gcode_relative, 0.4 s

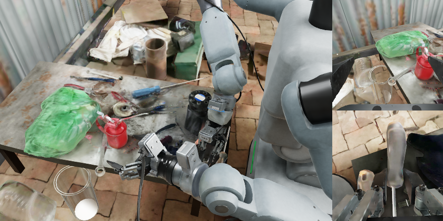R 208 182 47, 7 55 -83, 97 -21 -7, 24. L 421 331 246, 93 -26 -26, -27 -96 -4, 101. Camera 169 717 859, 21 -66 -72, -95 -31 0

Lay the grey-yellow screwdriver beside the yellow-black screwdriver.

T1 G91 G1 X-0.3 Y0.7 Z-13.9 A0.0 B0.0 C0.0 S0.0
